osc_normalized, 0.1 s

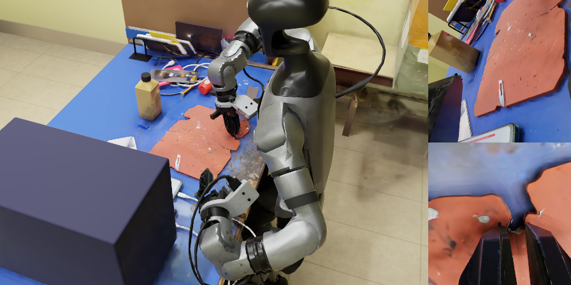R 150 -81 19, -25 9 -96, 34 94 -1, 9. L 112 159 85, 36 -92 -14, -58 -11 -81, 56. Camera -111 747 783, 26 -68 -68, -93 -36 0

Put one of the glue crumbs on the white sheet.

[-0.003, 0.001, 0.007, 0.002, -0.001, 0.006, 0.99, 0.000, 0.000, 0.000, 0.000, 0.000, 0.000, -0.38]
